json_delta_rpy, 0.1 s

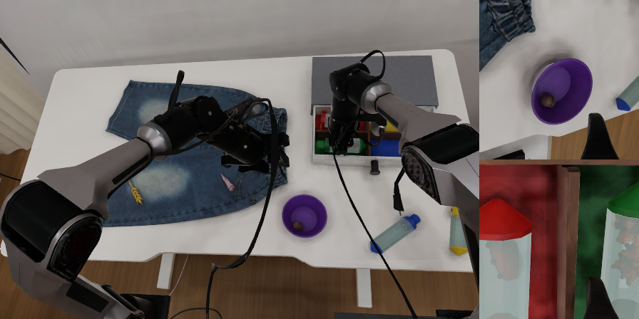R 412 -107 46, -12 1 -99, -99 5 12, 35. L 293 40 197, 0 -51 -86, 9 -86 51, 41. Camera 1 1 856, 41 15 -90, 5 -99 -14

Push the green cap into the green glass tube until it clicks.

{"right": {"grip": 0.00}, "left": {"grip": 0.42}}
